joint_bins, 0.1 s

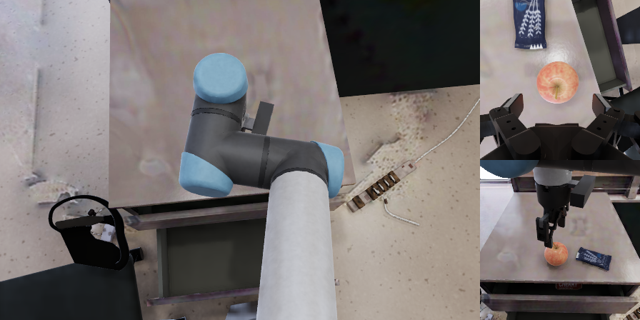R joints -198 -93 126 -123 -90 96, 427 -1 129, 0 0 -100, -91 42 0, 85. Camera 154 18 889, 30 -5 -95, -16 -99 0

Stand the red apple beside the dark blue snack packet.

128 128 128 128 128 128 255
